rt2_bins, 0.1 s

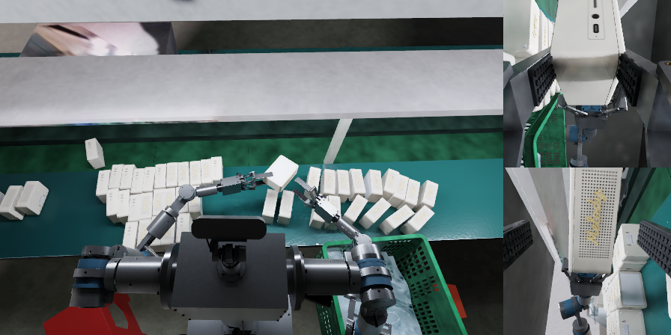R 444 -233 241, 71 70 0, 3 -3 -100, 92. L 478 -128 232, 25 -97 -1, 1 -1 100, 46. Camera -185 -38 1352, 54 -1 -84, 1 -100 2

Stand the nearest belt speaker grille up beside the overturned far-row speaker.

0 128 128 127 131 131 127 0 128 129 127 128 128 128 255
